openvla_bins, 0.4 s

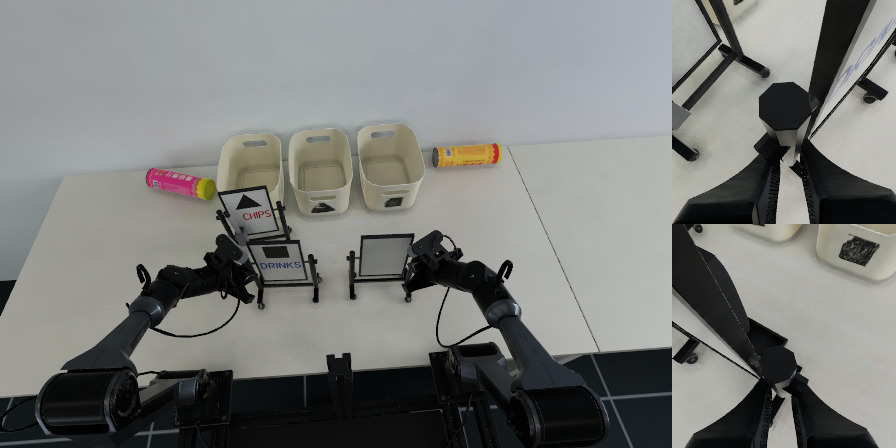R 194 99 881, -36 -4 93, 83 -48 30, 14. L -212 123 889, 47 4 88, 71 57 -41, 14. Camera 941, -3 -55 -84

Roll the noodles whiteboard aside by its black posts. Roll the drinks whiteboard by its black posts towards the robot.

128 128 128 128 127 129 0 128 128 128 127 128 128 0
